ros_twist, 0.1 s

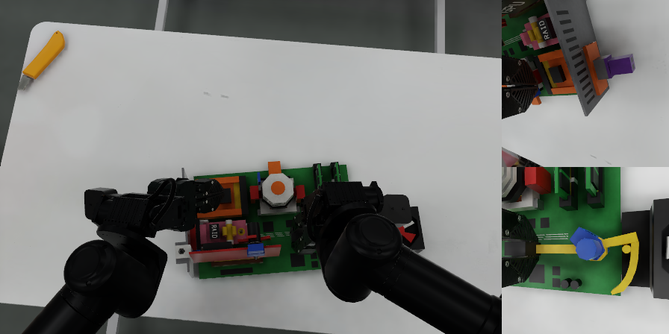R 358 -27 42, -5 22 -97, -98 -17 1, 16. L 410 132 109, 41 -40 -82, 91 8 41, 0. Camera 128 38 1158, 31 3 -95, 10 -99 0

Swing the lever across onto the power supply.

right_twist: {linear: {x: 0.000, y: 0.000, z: 0.000}, angular: {x: 0.00, y: 0.00, z: 0.00}}
right_gripper: {position: 0.001}
left_twist: {linear: {x: 0.000, y: 0.000, z: 0.000}, angular: {x: 0.00, y: 0.00, z: 0.00}}
left_gripper: {position: 0.000}
